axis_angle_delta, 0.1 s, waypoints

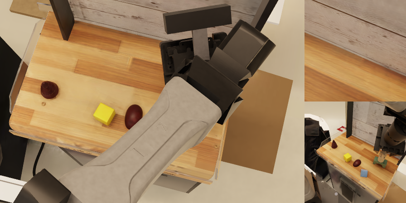R 317 -95 81, 54 25 -81, 42 -91 -1, 53. Camera 76 -87 768, 27 7 -96, 25 -97 0

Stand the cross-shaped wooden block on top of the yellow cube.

position: 0.0 0.0 0.0; rotation: 0.85 0.21 0.48 0.2; gripper: 2.3
